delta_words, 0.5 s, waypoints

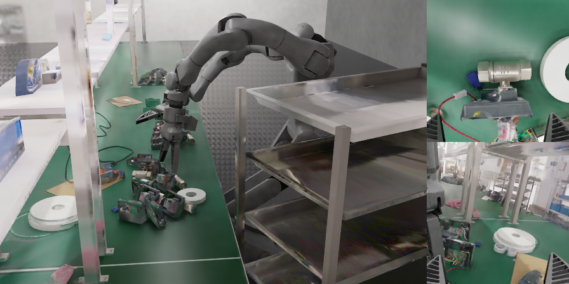R -266 619 1891, -35 17 -92, -93 -21 32, 119. L -180 718 1699, -16 98 -8, 46 0 -89, 119. Camera 815, 0 34 94, 100 0 0

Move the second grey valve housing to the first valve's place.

R right 0 open 1 L right 6 down 28 away 2 tipaway 0
